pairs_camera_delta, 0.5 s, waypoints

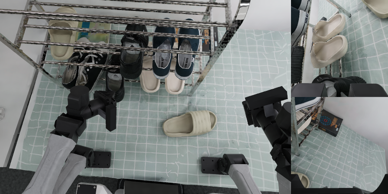R 379 33 653, 6 -60 80, 89 -33 -32, 49. L -135 -16 782, 68 -31 66, -9 86 50, 6. Camera 915, 0 -30 -96

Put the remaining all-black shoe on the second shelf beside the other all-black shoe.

R: position x=+0 y=+0 z=+0 grip=+1 | L: position x=-1 y=+9 z=-4 rotation rx=+0.7 ry=-0.1 rz=+0.1 grip=-6
